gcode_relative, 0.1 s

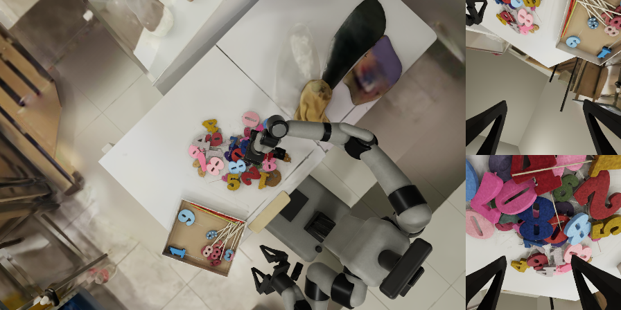R 522 -35 125, 21 10 -97, -40 92 1, 78. L 280 250 351, 76 -1 -64, -34 84 -42, 89. Camera 517 95 1366, 3 -5 -100, -78 -63 0

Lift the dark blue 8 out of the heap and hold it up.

T1 G91 G1 X0.0 Y0.7 Z-1.2 A0.1 B0.1 C0.0 S78.0
